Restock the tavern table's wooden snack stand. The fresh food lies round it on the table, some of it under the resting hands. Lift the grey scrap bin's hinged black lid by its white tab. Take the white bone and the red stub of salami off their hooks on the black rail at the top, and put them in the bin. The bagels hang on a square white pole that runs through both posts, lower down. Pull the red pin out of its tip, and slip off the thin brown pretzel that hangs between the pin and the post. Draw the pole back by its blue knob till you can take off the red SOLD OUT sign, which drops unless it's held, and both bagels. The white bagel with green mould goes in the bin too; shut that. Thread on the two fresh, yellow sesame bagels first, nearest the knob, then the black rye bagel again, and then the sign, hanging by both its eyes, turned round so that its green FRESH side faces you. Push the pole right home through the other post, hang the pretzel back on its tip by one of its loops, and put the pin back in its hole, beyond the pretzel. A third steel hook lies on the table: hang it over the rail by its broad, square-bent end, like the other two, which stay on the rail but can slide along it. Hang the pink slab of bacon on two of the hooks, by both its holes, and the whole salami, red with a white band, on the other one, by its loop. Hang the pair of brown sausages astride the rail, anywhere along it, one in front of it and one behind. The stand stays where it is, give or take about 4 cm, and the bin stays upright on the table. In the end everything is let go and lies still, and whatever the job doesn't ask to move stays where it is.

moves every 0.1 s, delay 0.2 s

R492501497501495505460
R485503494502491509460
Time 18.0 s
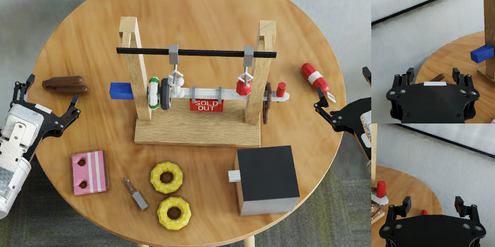C563 R560686361473509596409529471070e599660222 L443690362526520595411466531070e405657225

R475507490503484515467
R464508486504477521485
R467510491502480519495
R471509497501483515500
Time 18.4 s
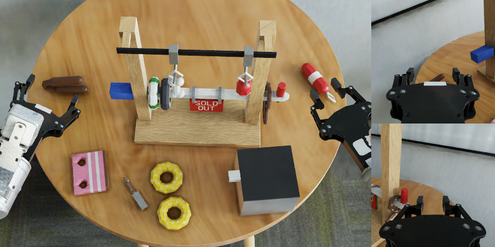C563 R548687356449495586414510450027e595661226 L443690362526520595411466531070e405657225

R477502506501490508500
R485500515501498502500
R486495516
R486496515
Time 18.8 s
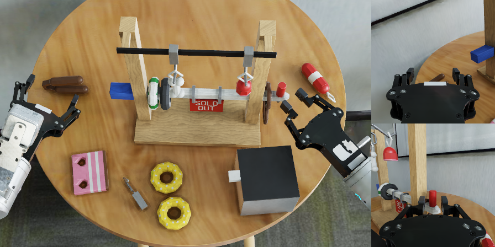C563 R539689357438486577422500437026e588662235 L443690362526520595411466531070e405657225

R492497510
R498499504
hold
hold
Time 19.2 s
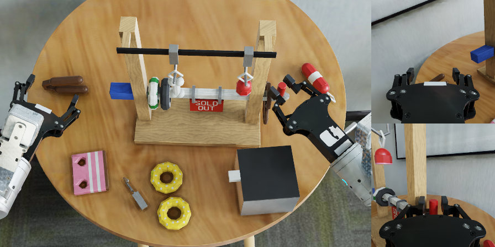C563 R535688361438486577422500437026e585662239 L443690362526520595411466531070e405657225

hold
hold
R499499500500500500481
R499500500500500500481
R500500500500500500488
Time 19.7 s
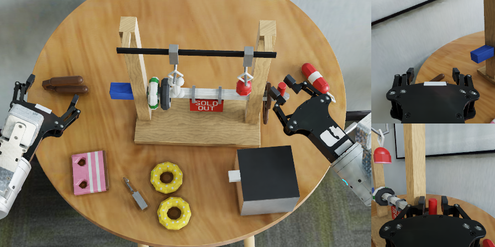C563 R535688361438486577422500437019e585662239 L443690362526520595411466531070e405657225

R500500500500500500495
R500500500500500500495
R500500500500500500495
R500492500
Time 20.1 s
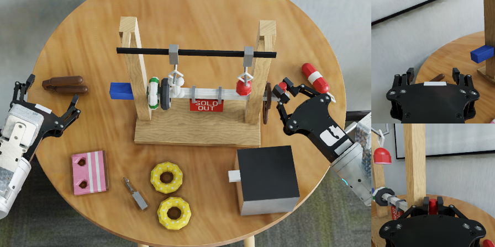C563 R535688361438486577422500437013e585661239 L443690362526520595411466531070e405657225

R500483500
R501480499
R501481498
R506488497493503498490
R510495497487505497490
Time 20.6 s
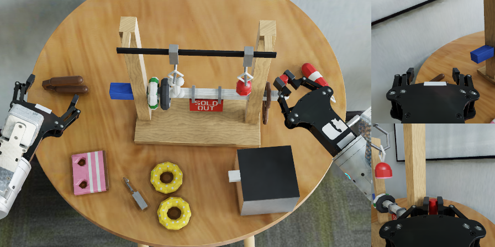C563 R535681361438486577422500437012e589661236 L443690362526520595411466531070e405657225

R515501494480508495490
R517508493474512493490
R516513492471514492490
R513519493469515492490
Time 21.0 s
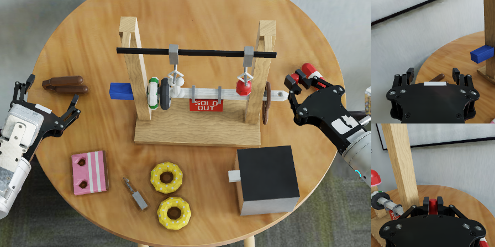C563 R542683360449516585414488451012e596660230 L443690362526520595411466531070e405657225

R512521495468515492490
R511519498469516492490
R510518501470518492490
R508521502470519493490
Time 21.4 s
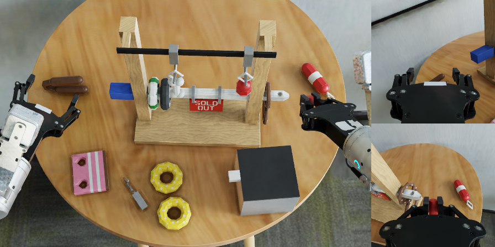C563 R549696357475562574403483481012e591659234 L443690362526520595411466531070e405657225

R506523505471519494490
R506525506471519494490e444479555
R502525505477516496490e467471547
R506523505483512495490
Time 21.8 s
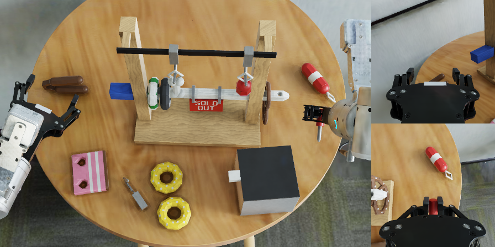C563 R554708356500591542402493516012e572659250 L443690362526520595411466531070e405657225

R502520502491506498490
R499516502497501500490
R502510500e510496503
R503503499e509497502
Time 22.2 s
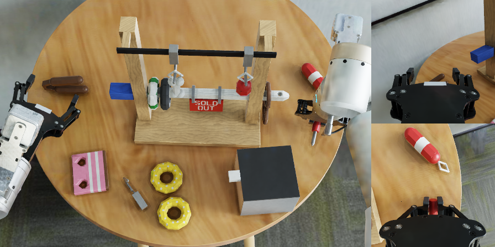C563 R555716358507596527404499526012e565651262 L443690362526520595411466531070e405657225

R504499501
hold
hold
hold
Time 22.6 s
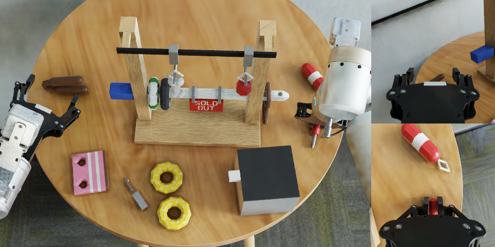C563 R556717358508596527403500526012e567650262 L443690362526520595411466531070e405657225

hold
R500500500500500500514
R500500500500500500511
R501500500500500500508
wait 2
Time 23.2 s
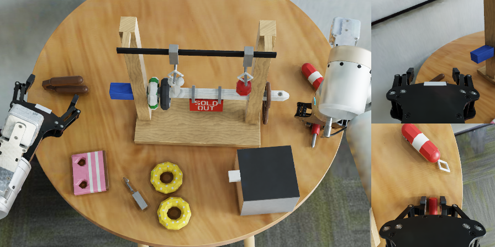C563 R556717358508596527403500526022e567650262 L443690362526520595411466531070e405657225

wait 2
R499492497
R498483495
R495483495502502503500
R494487496503503506500e512507491
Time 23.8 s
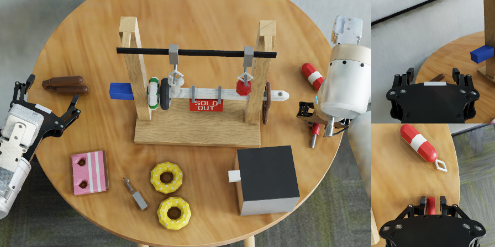C563 R556713357508596527404501526022e568651261 L443690362526520595411466531070e405657225

R494493496506507513500e523511484
R499495498509511517500
R496500495509514525500
R493501496508516531500
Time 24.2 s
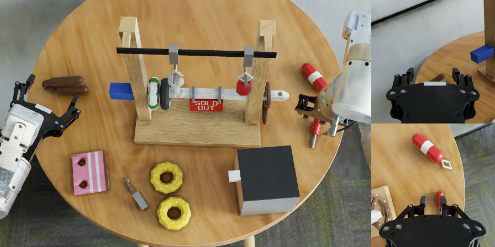C563 R552708357494593536408480535022e572655255 L443690362526520595411466531070e405657225

R494503495505516533500e515515470
R493503495502515534500e511512474
R494505495499513533500
R491506496496512534500
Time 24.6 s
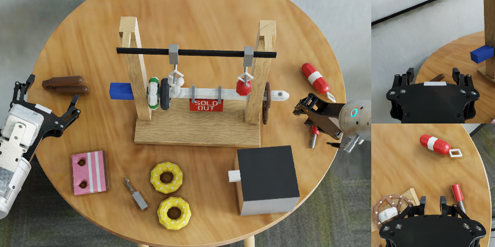C563 R547707356460577550438437548022e575662245 L443690362526520595411466531070e405657225

R488507495493509535500
R487507496491507535500
R487506499491505529500
R485504501492503523500e503492514
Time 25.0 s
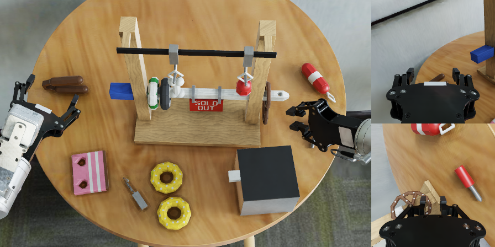C563 R542708355433553552483421559022e575663242 L443690362526520595411466531070e405657225

R484503503495501513500e504493511
R485508502497499503500
R482504504
R480503503
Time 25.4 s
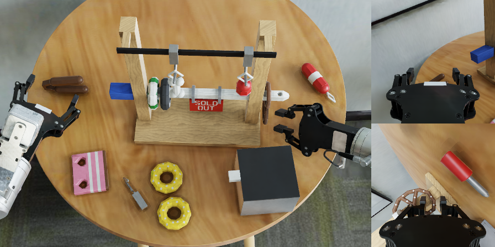C563 R536709356424541551502424565022e574661246 L443690362526520595411466531070e405657225

R488502501
R495501500
hold
hold
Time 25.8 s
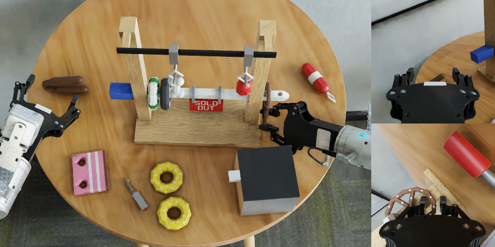C563 R531710357424541550502424565022e572661248 L443690362526520595411466531070e405657225

R500501500500500500479
R500501500500500500479
R500501500500500500489
R499500500500500500495
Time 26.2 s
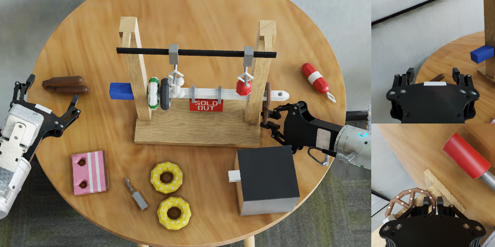C563 R531710357424540550502424565006e572661248 L443690362526520595411466531070e405657225

R499500499500500500495
R499500499500500500495
R506498499
R513496499
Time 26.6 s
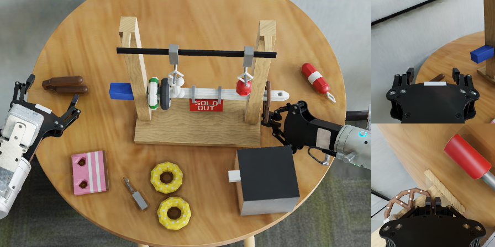C563 R531710357424540551502424564006e573661248 L443690362526520595411466531070e405657225

R522496500
R526497500
R525499501503500496495
R522500501505500492495
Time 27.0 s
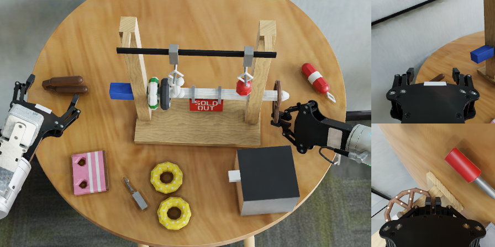C563 R538709357423540550502424565006e575660247 L443690362526520595411466531070e405657225

R524498500511497482495
R528500499515496473495e526503479
R531498500517493467495e531499480
R530501496516490462495
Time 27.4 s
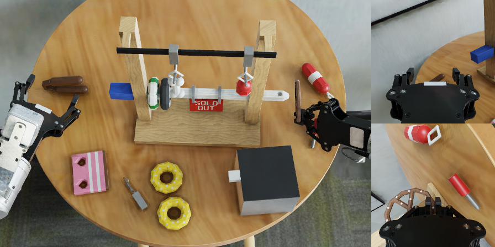C563 R549707358434550556482417553006e582660244 L443690362526520595411466531070e405657225

R523499501515489462495
R516500504513487462495
R503501509512485462495
R495501515512485461495
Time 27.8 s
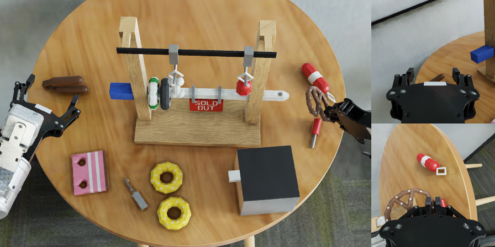C563 R560709358460570559430435530006e590658240 L443690362526520595411466531070e405657225

R482504518509485463495
R475507519507485465495
R476509516505488473495
R483511511502492481495
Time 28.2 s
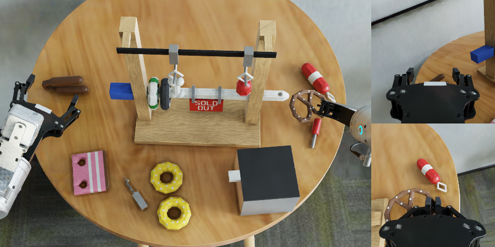C563 R557711366489576564402482505006e590655246 L443690362526520595411466531070e405657225

R493514506500496490495
R496514503500499497495
R500509500
R499503499
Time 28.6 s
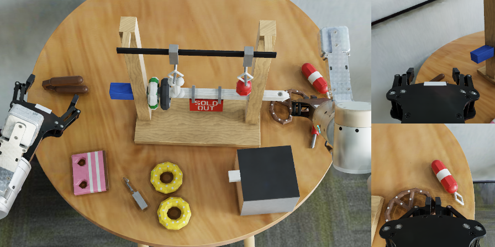C563 R553717369498576565400499498006e585653253 L443690362526520595411466531070e405657225

hold
hold
R499500499500500500515
R499500500500500500515
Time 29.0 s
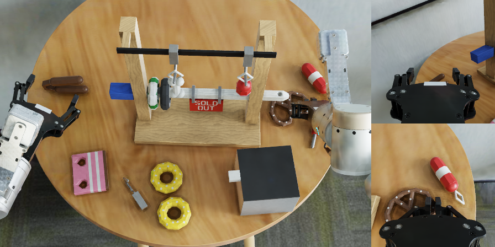C563 R553717369498576564400499498006e585653253 L443690362526520595411466531070e405657225

R500501500500500500512
hold
hold
hold
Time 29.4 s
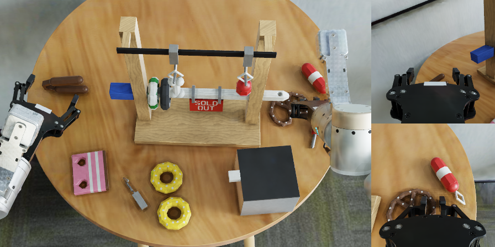C563 R553717369498576565400499498020e585653253 L443690362526520595411466531070e405657225

hold
R500491497
R500482494
R502470488501497498500
R503465482502494495500
R504458476503491491500
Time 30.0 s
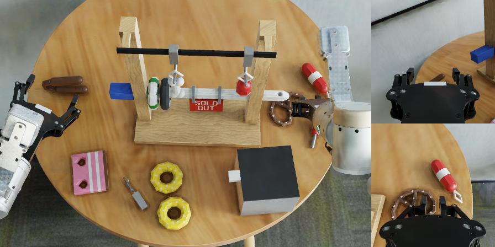C563 R553711366498577564400501496020e588653250 L443690362526520595411466531070e405657225

R503454470504489489500
R495458468507487486500
R488467467509485484500
R470480462512482480500e522490489
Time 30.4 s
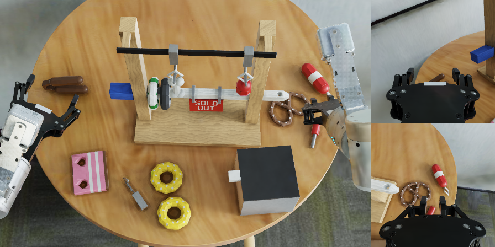C563 R554693355501572569403518483020e597651245 L443690362526520595411466531070e405657225

R461486459516481475500e517490493
R450496457517480473500
R447502461518482473500
R445509462517484472500
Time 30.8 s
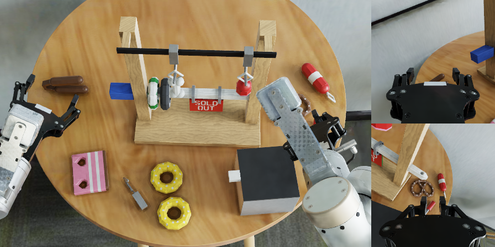C563 R541686341505554584423556469020e601650241 L443690362526520595411466531070e405657225

R444513462517486472500
R452518466518488470500
R458523468518490468500
R475527478516492473500
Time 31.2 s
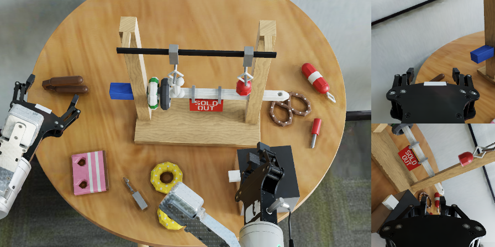C563 R520688328506525597461590479020e592656243 L443690362526520595411466531070e405657225

R488529487513494478500
R503524496511497483500e489511486
R505520498508498488500e494511483
R508516498502500495500
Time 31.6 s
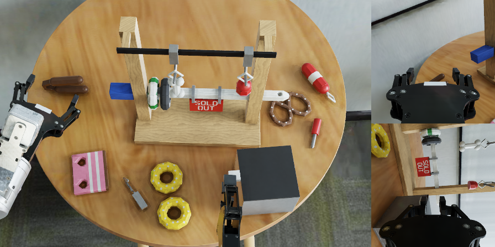C563 R513696322501502600495600498020e583660243 L443690362526520595411466531070e405657225

R503507499
hold
hold
hold
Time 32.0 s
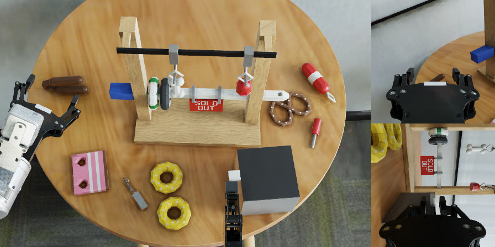C563 R515700322501500600499600500020e582662240 L443690362526520595411466531070e405657225

R501500507
R501500515
R500498518
R500497516500501501500e496501500
R500489509499501510500e503503491
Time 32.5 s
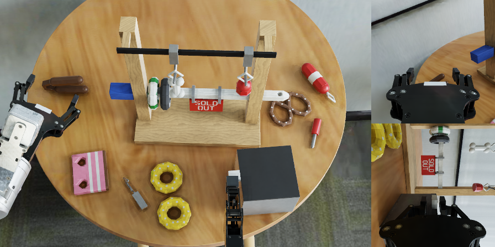C563 R515701326501500600499600500020e582662240 L443690362526520595411466531070e405657225

R503483503498501520500
R507474501497500531500
R512467501496501538500
R520463502497501542500
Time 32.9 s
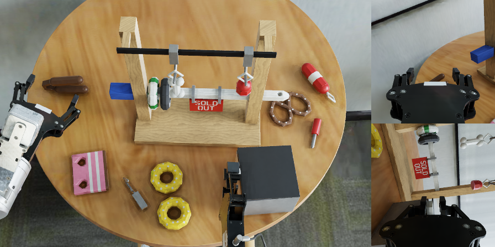C563 R515695329500503600472596497020e585662237 L443690362526520595411466531070e405657225

R525465502497501543500e527497469
R531471502496501542500e528495466
R535476502496502543500
R540481503496502542500
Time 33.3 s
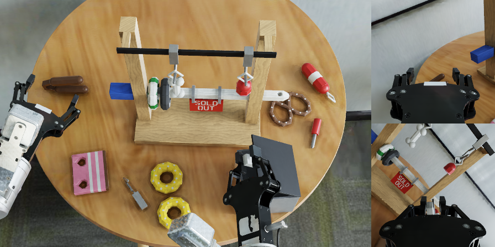C563 R523681329497507600420560493020e596660227 L443690362526520595411466531070e405657225

R541486503496501541500
R541492503497501538500
R539498502497501536500
R529501501497501526500
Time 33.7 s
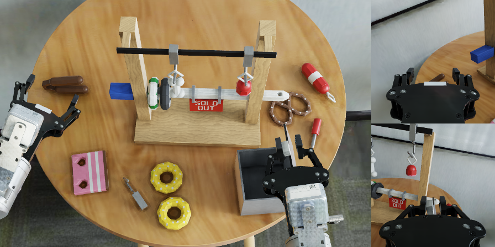C563 R538675331492509599400501492020e606655217 L443690362526520595411466531070e405657225

R520502501498501515500
R509501500499500507500
R505501500
hold
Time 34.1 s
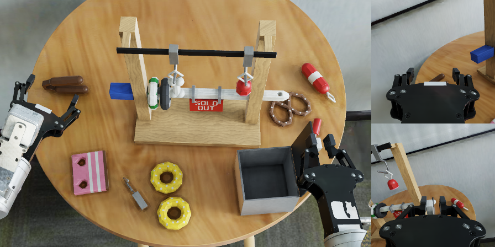C563 R546675331490509599404473493020e611651212 L443690362526520595411466531070e405657225

hold
hold
R501499493500500500516
R501499485500500500516
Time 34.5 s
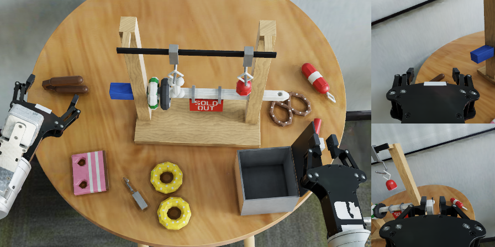C563 R547675331490509599404473493020e612650211 L443690362526520595411466531070e405657225

R499496488499501497511
R496494495498501495500
R490486511497502492500
R487481523495503488500
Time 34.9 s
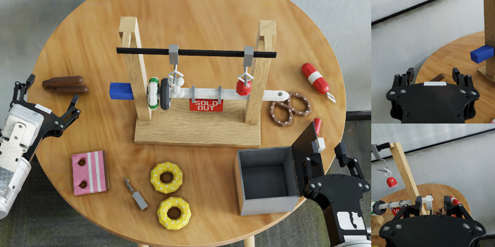C563 R547675327492511599403477495036e611651212 L443690362526520595411466531070e405657225

R473477528495503489500
R463480528493503491500
R449487524492502494500
R443490522492502496500
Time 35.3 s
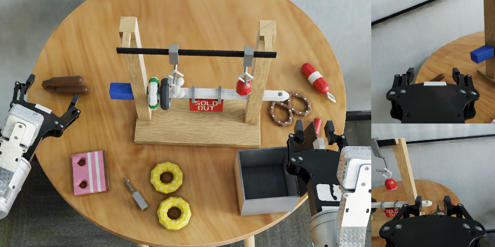C563 R539671336501524597400495502036e602656222 L443690362526520595411466531070e405657225

R450495519493501498500
R463495518496501499500e453511520
R482501518e470507510
R493504518
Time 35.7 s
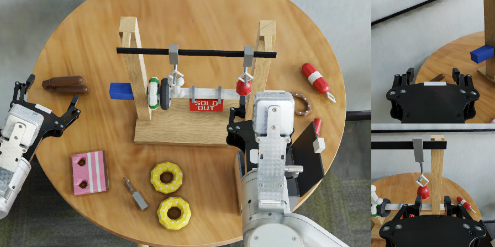C563 R521669344505534594400501505036e584663235 L443690362526520595411466531070e405657225

R501504519
R501502518
R500500511
R500498504
